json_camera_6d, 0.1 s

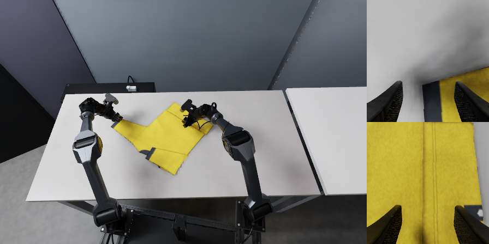R 22 -22 1161, -47 15 87, 61 -66 44, 56. L -384 -38 1177, 32 17 93, 79 49 -36, 55. Camera 1013, -1 -54 -84
{"right": {"position": [0.022, -0.022, 1.161], "rotation": [-0.636, -0.739, -0.222, 0.610, -0.658, 0.442], "gripper": 0.056}, "left": {"position": [-0.384, -0.038, 1.177], "rotation": [0.523, -0.852, -0.022, 0.792, 0.495, -0.358], "gripper": 0.055}}

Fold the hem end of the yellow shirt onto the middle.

{"right": {"position": [0.022, -0.022, 1.160], "rotation": [-0.636, -0.739, -0.222, 0.610, -0.658, 0.442], "gripper": 0.054}, "left": {"position": [-0.384, -0.038, 1.178], "rotation": [0.523, -0.852, -0.022, 0.791, 0.496, -0.358], "gripper": 0.053}}
